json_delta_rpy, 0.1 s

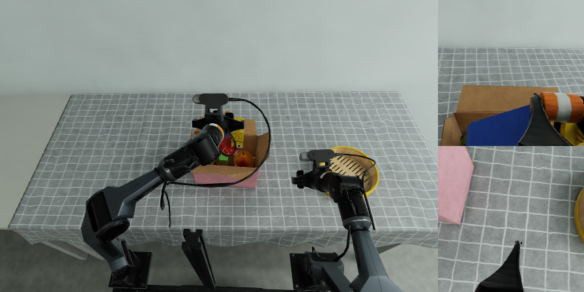R 248 -284 187, 57 4 -82, 7 -100 0, 60. L 357 -9 356, 84 -20 -51, -15 -98 14, 32. Camera -154 -21 939, 57 3 -82, 2 -100 -2

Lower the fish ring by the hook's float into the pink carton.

{"right": {"grip": 0.61}, "left": {"position": {"x": -0.1, "y": 0.0, "z": 0.3}, "grip": 0.00}}
